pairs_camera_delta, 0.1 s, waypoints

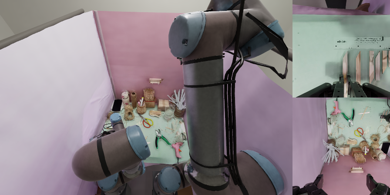R 209 -162 539, 2 30 96, -100 -4 3, 88. L -215 355 1004, -1 70 71, -99 -8 6, 9. Camera 987, 1 -70 -71

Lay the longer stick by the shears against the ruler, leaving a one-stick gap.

R: grip=+1 | L: position x=+0 y=+2 z=+2 rotation rx=+0.5 ry=+0.4 rz=+0.4 grip=-9
